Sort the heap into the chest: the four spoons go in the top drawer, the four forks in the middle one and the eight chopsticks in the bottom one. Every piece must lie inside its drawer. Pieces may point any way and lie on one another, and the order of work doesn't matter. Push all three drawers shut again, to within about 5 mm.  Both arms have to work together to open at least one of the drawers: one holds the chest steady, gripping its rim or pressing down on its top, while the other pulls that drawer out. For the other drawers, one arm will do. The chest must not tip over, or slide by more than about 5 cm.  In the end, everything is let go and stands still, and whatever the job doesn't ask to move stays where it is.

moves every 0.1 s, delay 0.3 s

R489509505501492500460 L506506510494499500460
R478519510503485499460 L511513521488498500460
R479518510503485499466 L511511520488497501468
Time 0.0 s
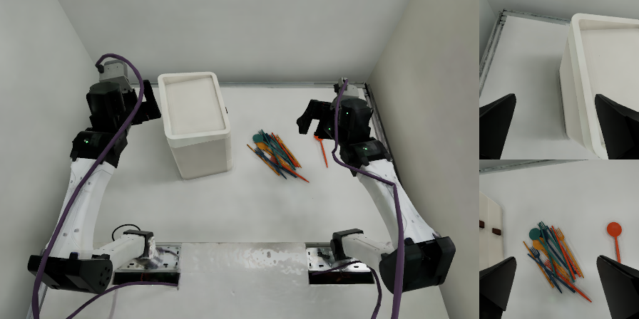C560 R561672381480543588596525509091 L432653381491537592599490513091

R473521514505481499493 L513508523488496501495
R467515516508477500500 L512509520486495501500
R471506514510480500500 L508496515492495500500
R468511515509478500500 L510501520490495500500
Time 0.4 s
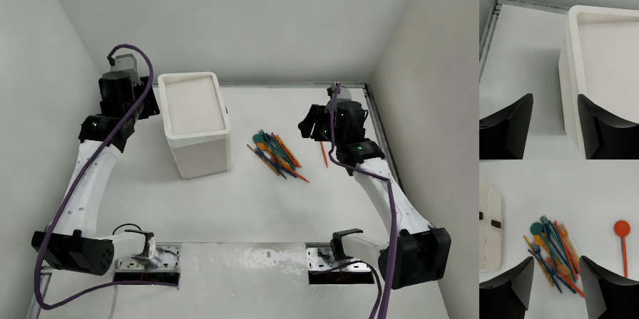C560 R558679383474546585595525516048 L435659387491548587599493514050

R465511515511475500500 L511510519486494500500
R470506513510479500500 L510504515489495500500
R466512512509477500500 L512509518487495501500
R463512512510475500500 L511513515484495501500
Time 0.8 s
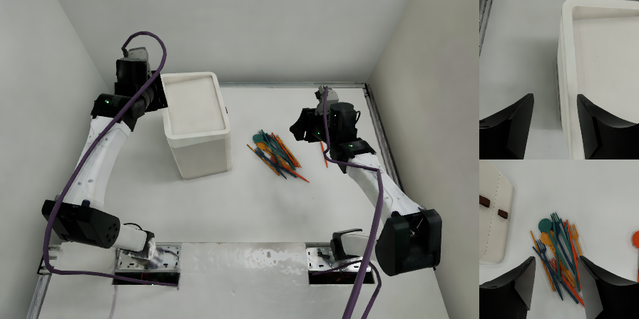C560 R551685387460544581591525532046 L439661394488558580598496518050

R468506510510478501500 L509504513488496501500
R466511511510477500500 L505504506492497501500
R465510511511475501500 L500504492495497502500
R469504510511478501500 L498494491
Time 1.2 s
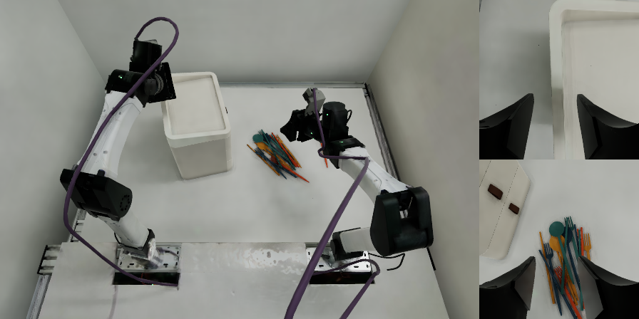C560 R544692391446541573584524549046 L443665402486569571598498521050

R466507511511476501500 L499490495
R463502514513474501500 L500490496
R468493514514478502500 L500489497
R465499514513476502500 L500489497
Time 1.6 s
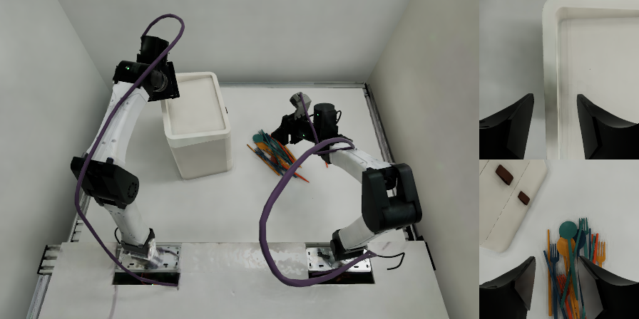C560 R537700393435541564575524562046 L444668403484573566597501522050

R464504512512475502500 L500489497
R469499512511478502500 L500489498
R466505511511476502500 L500489498
R466508509511474502500 L500489498
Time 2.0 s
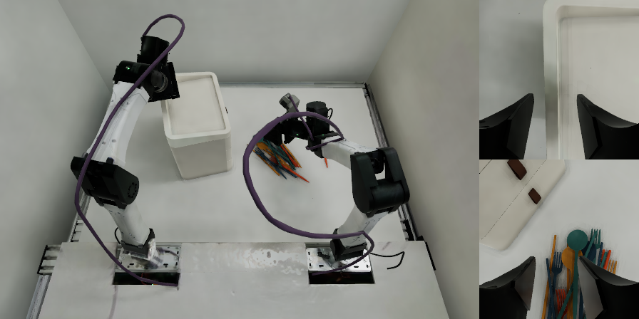C560 R529706396423538551561521576046 L444668402484574566597501523050

R470503509510478502500 L500489498
R467509508509476502500 L500489498
R466514504508474501500 L500489498
R471508504507478502500 L500489498
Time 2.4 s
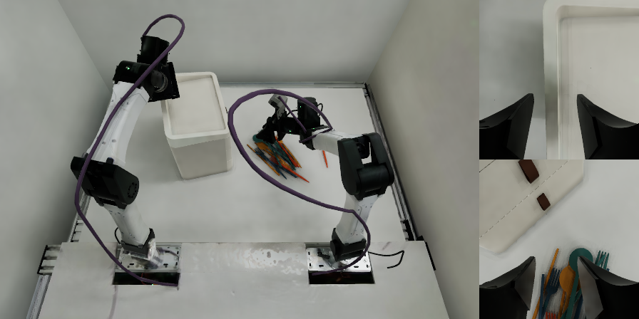C560 R522711402415535538546516587046 L444668402484574566597501523050

R470515502505476501500 L500489498
R469520499504474501500 L500490498
R474513500504478501500 L499491498
R473516498503478501500 L499492498
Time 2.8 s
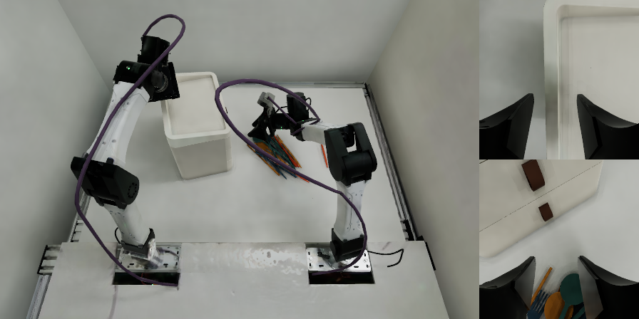C560 R514717406409533525529510595046 L444668402483574566597502523050

R476517492501479501500 L500492499
R475514497502478501500 L500491499
R481511493500483502500 L500491499
R484510488499484501500 L499491499
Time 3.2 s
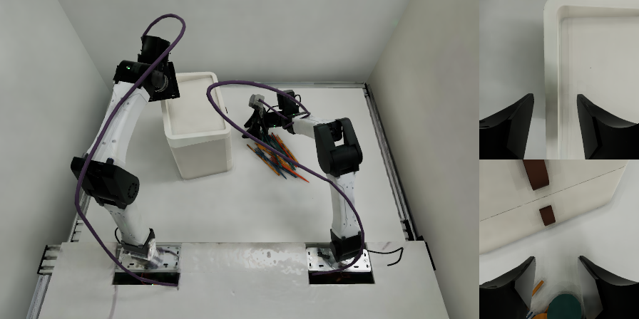C560 R507722410406534510513506599046 L444668402483573566597502523050

R486508486498486502500 L500492499
R485505491499486502500 L500492499
R486506490498487503500 L500492499
R487506488497488502500 L500492499
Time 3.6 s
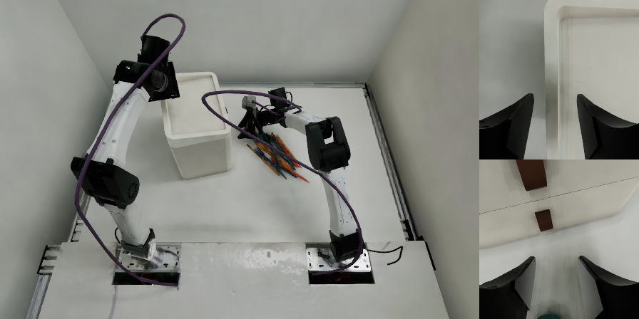C560 R502727412406535499500502600046 L444668402483573566597502524050

R488505487497489502500 L500492499
R488504488497489503500 L500492499
R488503488497489503500 L500492499
R490501487496491503500 L500494499
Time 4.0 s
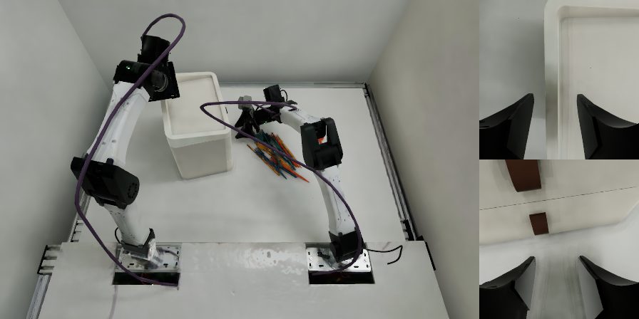C560 R499730413407536492492500600046 L444668402483573566597502524050

R493500485495493503500 L499495499
R494498484495494503500 L499496498
R494495487496495504500 L499497498
R493494488497495504500 L499497499
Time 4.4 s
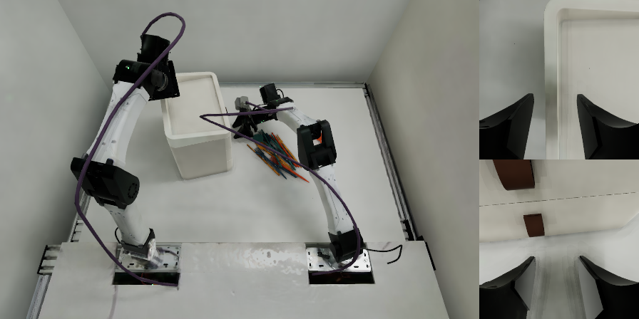C560 R498732414408537488486499599046 L444667402482573566597502524050

R493494489497495505500 L499497498
R493495489497495505500 L499497499
R493494489497496505500 L499497498
R493494490497496504500 L499497499
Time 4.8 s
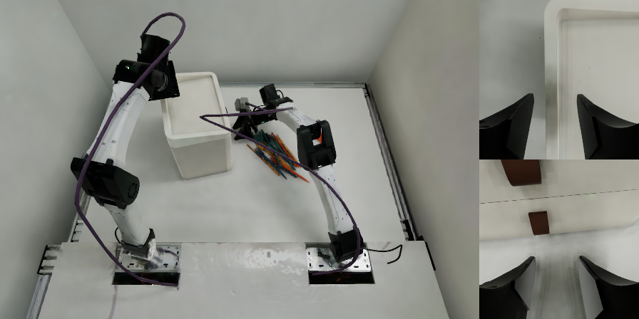C560 R498732413408538486485500599046 L444667402482573566597502524050

R493495490496496504500 L499497499
R493495489496496504500 L499497498
R493495489496496504500 L499497498
R493495490497496504500 L499497499
R493495490497496504500 L499497499
R493495489496496504500 L499497499
R493495489496496504500 L499497499
R493495489496496504500 L499497499
R493495490496496504500 L499497499
R493495490496496504500 L499497499
R494495491497496504500 L500498499
R495496492498497503500
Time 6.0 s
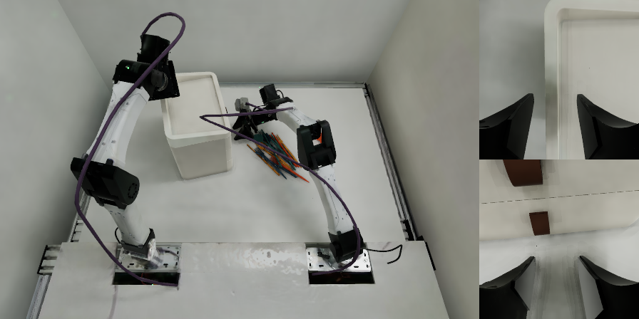C560 R498732413408537486485500599046 L444666402482573567597502524050

R495497493498497503500
R496497493498497503500
R495497493498497503500
R496497493498497503500
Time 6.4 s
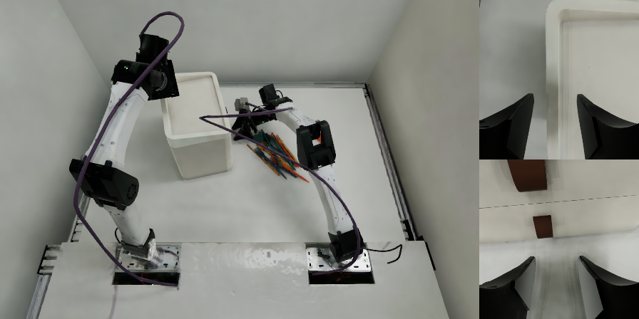C560 R497732412408536485484501599046 L444665402483572567597501524050

R495497493498497503500
R491495491498497503500 L500509498
R487494489498497503500 L499517496
R484493488498497503500 L499524494
R484492488498497503500 L500523496
R486490489498498503500 L501517501
R489488491498498503500 L502513503
R491487493498499502500 L502512504
R492483494 L502512503
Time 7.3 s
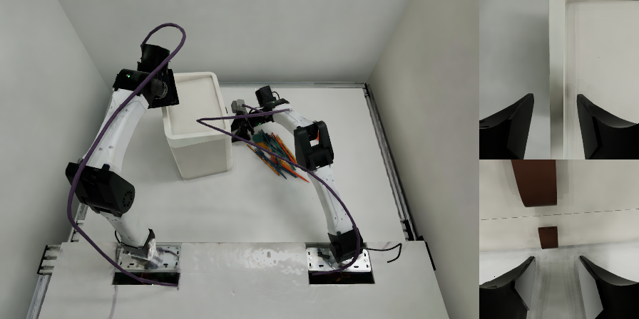C560 R494732410408536483482501598046 L443672398482574565597503524050

R491482494 L502512502
R491482494 L502512501
R492482495 L501510501
R494481496 L501507502
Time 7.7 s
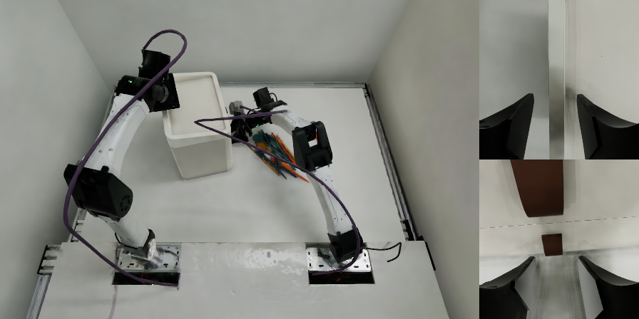C560 R492733409408535482482503598046 L443675398482573566597502524050

R496480497 L501504503
R497480498 L501504503
R497481498 L501505502
R497480498 L501505502500500499460
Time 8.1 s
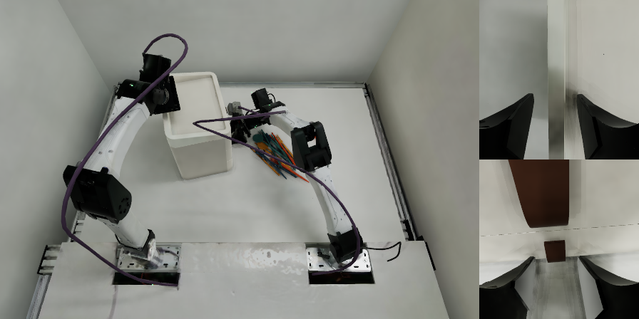C560 R491734408408535481481504598046 L443676398482572567597502524050

R497480498 L501505502500500500460
R497480498 L501505501500500500463
R497480498 L500505501500499500486
R497480498 L500505501500499500486
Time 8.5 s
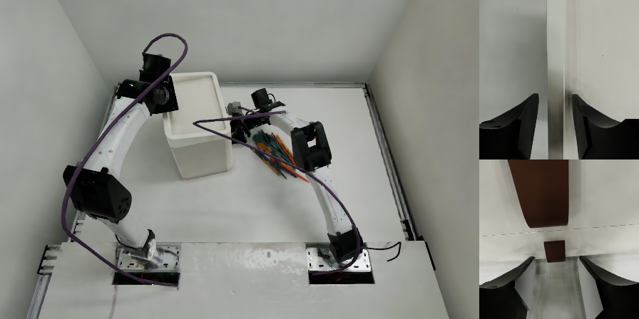C560 R491734408408535481482504598046 L443676398483572567597501524027

R497481498 L500506501500499500486
R497482498 L500507501
R497488498 L500507501
R498495497 L500507501
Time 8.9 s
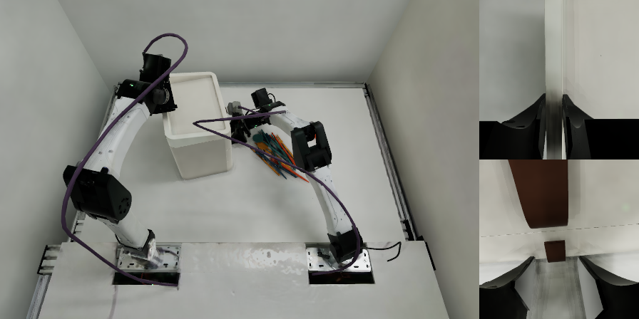C560 R491732408408535482482504598046 L443676398483572567597501524016

R499500497 L500507501
R499500497 L500507501
R499499498 L500507501
R499499498 L500507501
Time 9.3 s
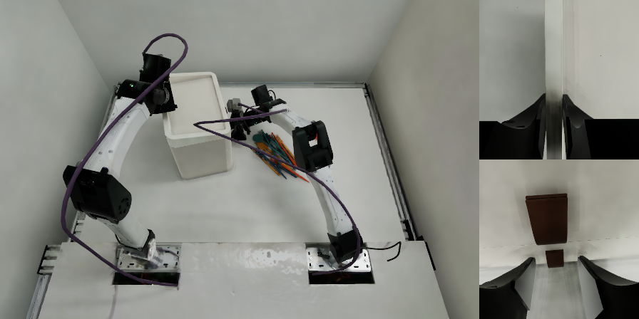C560 R490729408408534482482502598046 L443676398483572567597501524016

R499499498 L500507501
R499499498 L500507501
R499499498 L500507501
R499499498 L500507501
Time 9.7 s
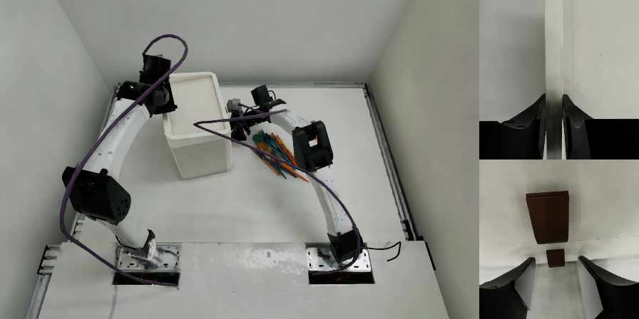C560 R490729408408535482482502598046 L443676398483571568597501524016

R499499498 L500507501
R499499498 L500507501
R499499498 L500507501
R499499498 L500507501
L500507501
L500507501
R499500499500499501460 L500507501
R499499499500499501460 L500507501
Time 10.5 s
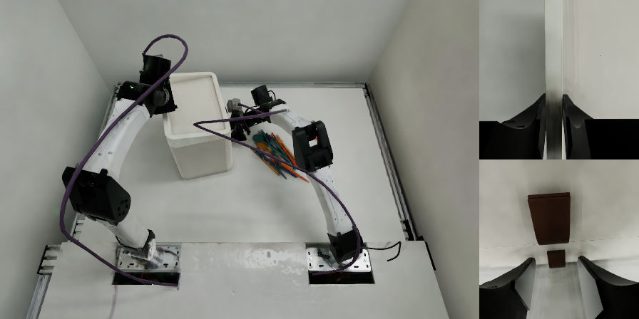C560 R490729408408534482481502598046 L443676398483571568597501524016

R499499500500499501467 L500507501
R500500500500500500484 L500507501
R504499501500500500483 L500507501
R508500502500500500483 L500507501
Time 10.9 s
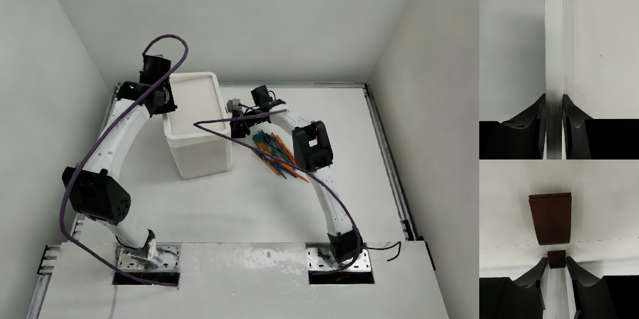C560 R490729408408534482481502598017 L443676398483571568597501524016

R514500503 L500507501
R520500505 L500507501
R527500505499501500490 L500507501
R535499508499503500490 L500507501
R539499509499504500490 L500507501
R542500509498504500490 L500507501
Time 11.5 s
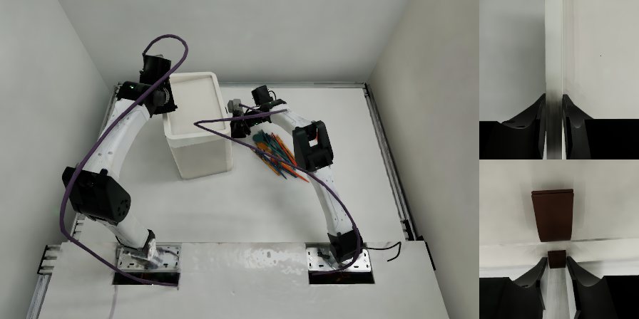C560 R491729408408534481481501598018 L443676398483571568597501524016

R543499510498505499490 L500507501
R543499510498505499490 L500507501
R533499508498504498490 L500507501
R532499508498505498490 L500507501
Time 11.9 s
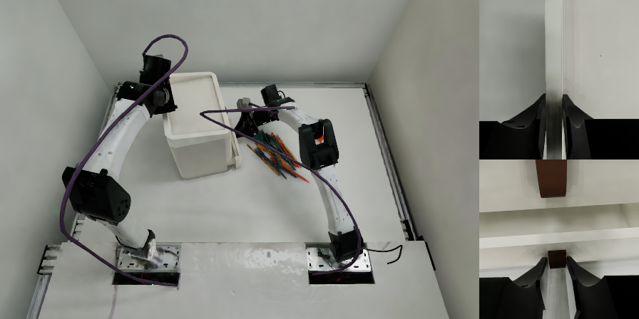C560 R499729410407532483482500598018 L443676398483571568597501524016

R531499508498505498490 L500507501
R531499508498505498490 L500507501
R527499507498504498490 L500507501
R526499507498504498490 L500507501
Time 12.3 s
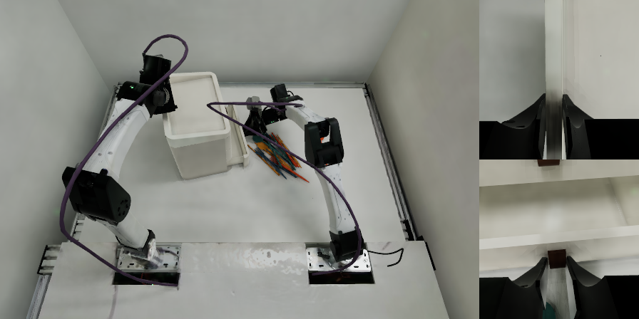C560 R506729412406532485484500599018 L443676398483571568597501524016

R524499507498504498490 L500507501
R523499507499504498490 L500507501
R523499507499504498490 L500507501
R524499507499504498490 L500507501
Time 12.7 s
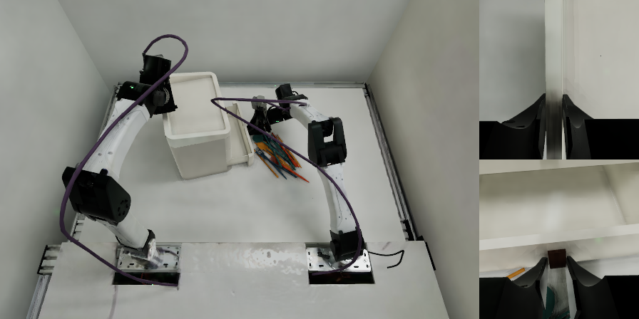C560 R511729413406531487486500599018 L443676398483571568597501524016

R524499507498504498490 L500507501
R523499507498504497490 L500507501
R519499506498504497490 L500507501
R516499506498503497490 L500507501
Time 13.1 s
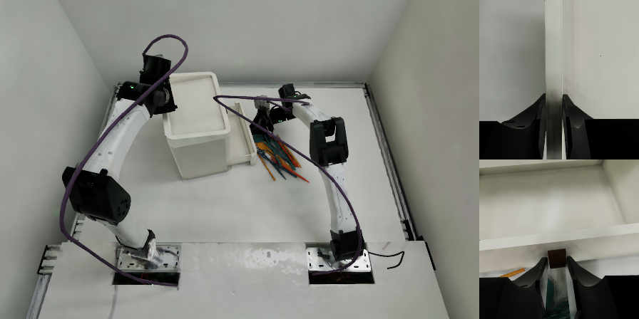C560 R513729413406531487487500599018 L443676398483571568597501524016

R514499505498503498490 L499507501
R514498505498503498490 L499507501
R513499505498503498490 L499507501
R513499505498503498490 L499507501
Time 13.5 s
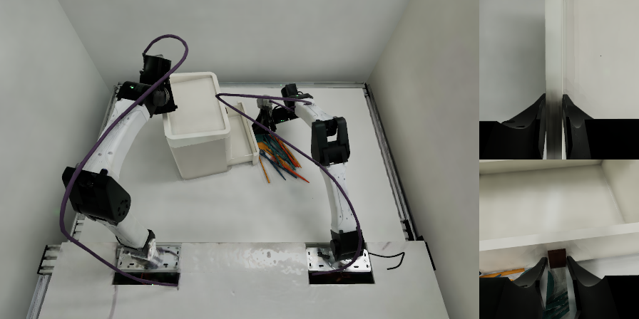C560 R515729414406531488488500599018 L443676398483571568597501524016

R513499505498503498490 L500507501
R513499505498503498490 L499507501
R513499505498503498490 L499507501
R512499505498503498490 L499507501
R509499504499502498490 L499507501
R505498503 L499507501
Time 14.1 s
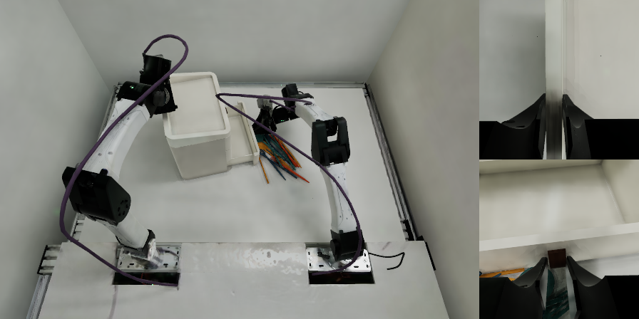C560 R516729414406532488488500599018 L443676398483571569597501524016

R501498503 L499507501
R500499502 L500507501
R499498502 L499507501
R499498502 L499507501
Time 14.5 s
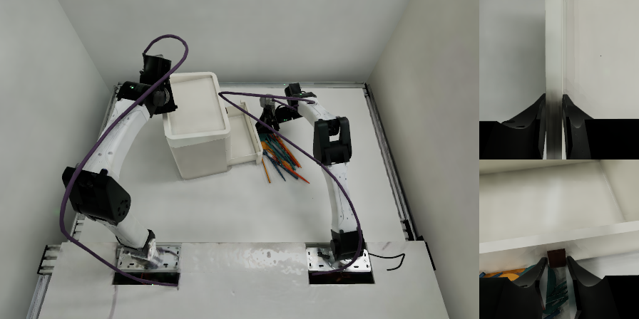C560 R519729414406533490490502599018 L443676398483571569597501524016

R499498502 L499507501
R499498502500500501517 L499507501
R499498502500500501517 L499507501
R499498502500500501516 L499507501
R497501501 L499507501
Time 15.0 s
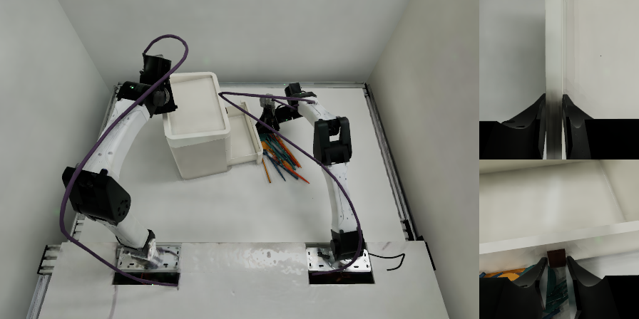C560 R519729415407534490490502599018 L443676398483571569597501524016

R494503498 L499507501
R493503498 L499507501
R494503498 L499507501
R508492499500503500500 L499507501
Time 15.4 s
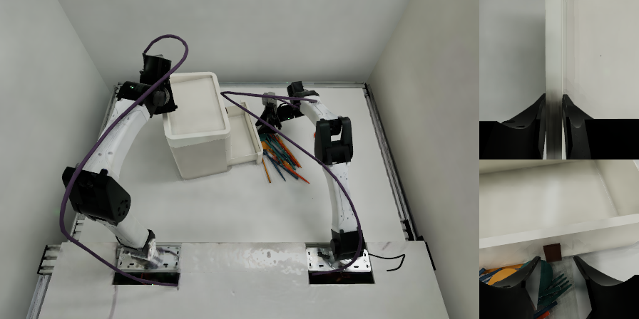C560 R521728416406534491492502600034 L443676398483571569597501524016

R522481500499507499500 L499507501
R527478493497513495495 L499507501
R528476493498517491495 L499507501
R521484489498519487500 L499507501
R514492491498520485500 L499507501
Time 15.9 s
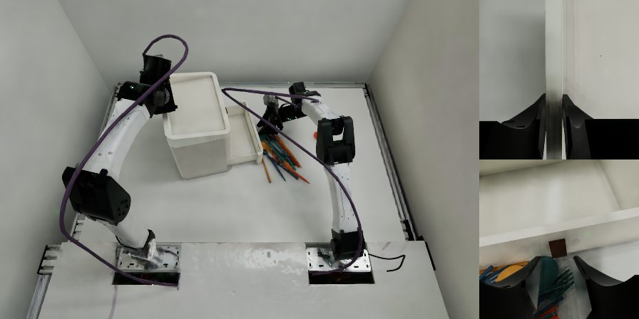C560 R524726414406534493495507600034 L443676398483571569597501524016

R511502491496521483500 L499507501
R512508490494522482500 L499507501
R512508490494522482500 L499507501
R513506489494522482500 L499507501
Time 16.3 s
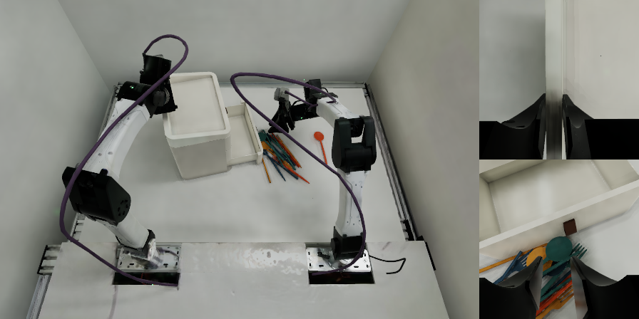C560 R533717408410542508514511598030 L443676398483571569597501524016

R514504488495522482500 L499507501
R515504488495523481500 L499507501
R516505487494523481500 L499507501
R517506486494523481500 L499507501
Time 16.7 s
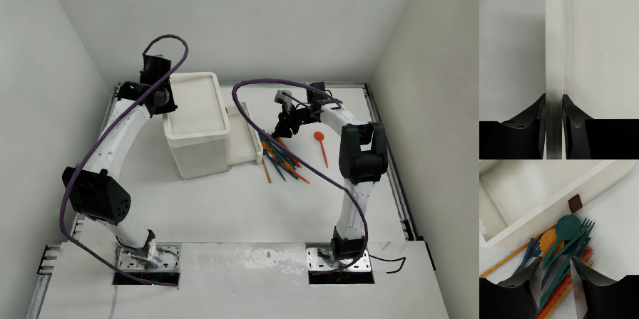C560 R537716403420556520534517592030 L443676398483571569597501524016

R518508485493523481500 L499507501
R520510482492524481500 L499507501
R521510480491524481500 L499507501
R522509479491524481500 L499507501
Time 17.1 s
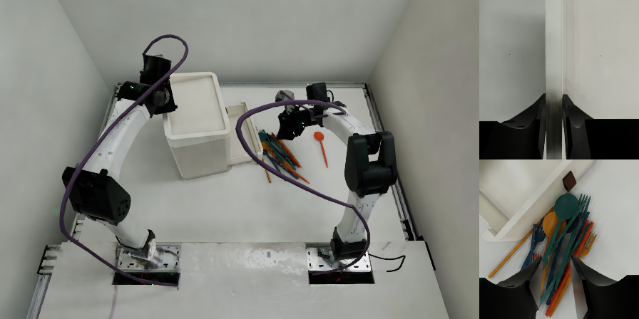C560 R541713398434569531554515583030 L443676398483571569597501524016

R523509478491524481500 L499507501
R523509478491524480500 L499507501
R523517478491523480500 L499507501
R522523479491522481500 L499507501
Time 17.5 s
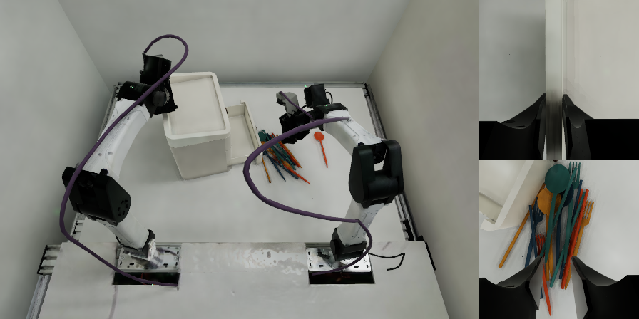C560 R546711392451579536572513569030 L443676398483571569597501524016

R518525484493517484500 L499507501
R514527490496512488500 L499507501
R509525497499507491500 L499507501
R506524500501504493500 L499507501
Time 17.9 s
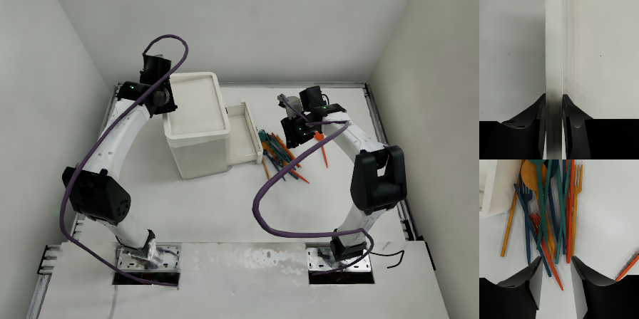C560 R551712386470588536585507553030 L443676398483571569597501524016

R503522504502502495500 L499507501
R501520507503501495500 L499507501
R500520507504501496500 L499507501
R500522507503501496500 L499507501
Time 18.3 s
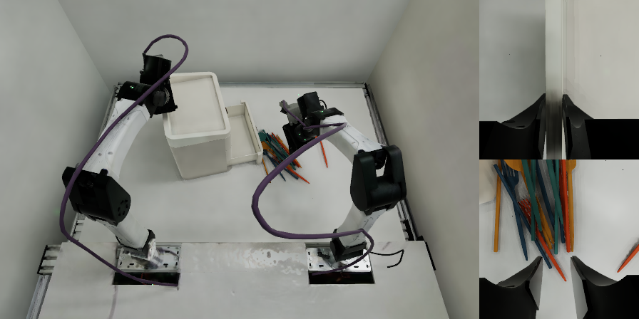C560 R553716382477592533589506546030 L443676398483571569597501524016

R501524506503500495500 L499507501
R500520507503500495500 L499507501
R500518507503500495500 L499507501
R500516506502500495500 L499507501
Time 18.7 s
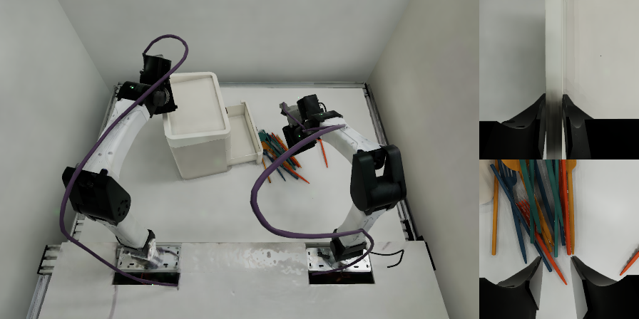C560 R553718382477591534589506545030 L443676398483571569597501524016

R501517505501500495500 L499507501
R501517504501500495500 L499507501
R501517504501500495500 L499507501
R501517504501500495500 L499507501
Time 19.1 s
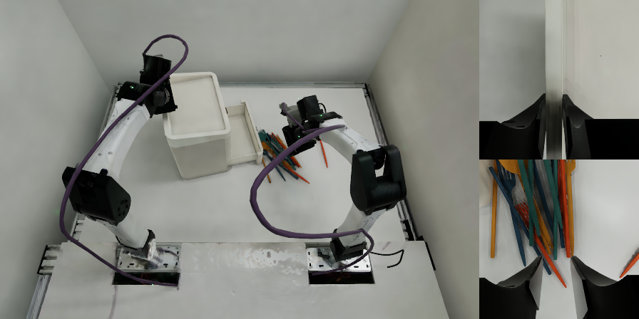C560 R553719383477591535589505545030 L443676398483571569597501524016

R501517504501500495500 L499507501
R501517504501500495500 L499507501
R501516504501500496500 L499507501
R501512503501500497500 L499507501
R501505503 L499507501
R500500504 L499507501
R500499503 L499507501
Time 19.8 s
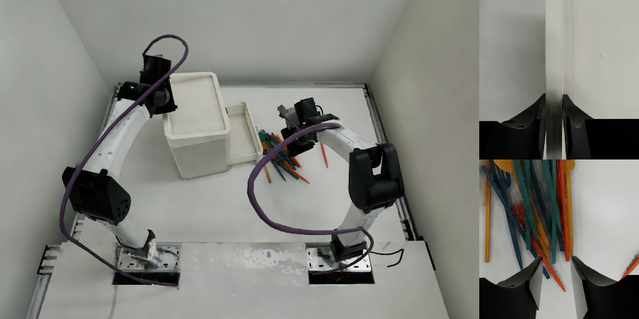C560 R553722383480591535589502546030 L443676398483571569597501524016

L499507501
L499507501
L499507501
R502506501500497500485 L499507501
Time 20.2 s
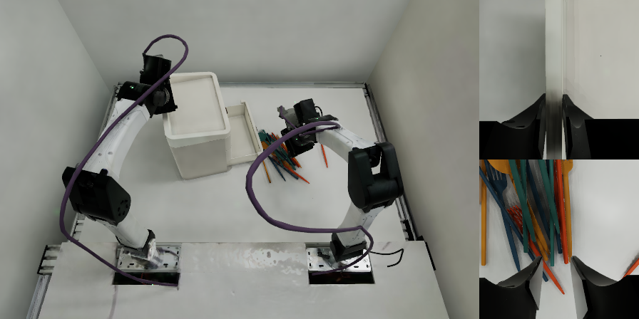C560 R553723383480591536589501545030 L443676398483571569597501524016

R504510501500495500485 L499507501
R506514501500493500489 L499507501
R508515500500492499500 L499507501
R506512501500493500500 L499507501
R503509502500495501500 L499507501
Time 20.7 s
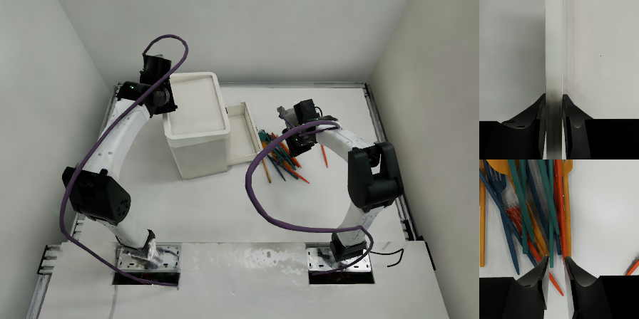C560 R554724383480591536589501546015 L443676398483571569597501524016

R501509503500496502500 L499507501
R500510502500497502500 L499507501
R500511500500497502500 L499507501
R500508500500497502500 L499507501
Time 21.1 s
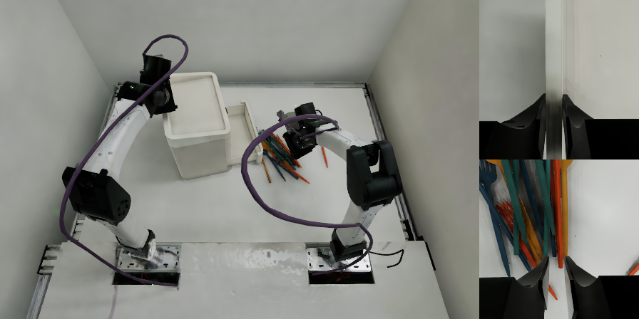C560 R555728383481592535587499550015 L443676398483571569597501524016

R500505501 L499507501
R500502502 L499507501
R500502501 L499507501
R500502500 L499507501
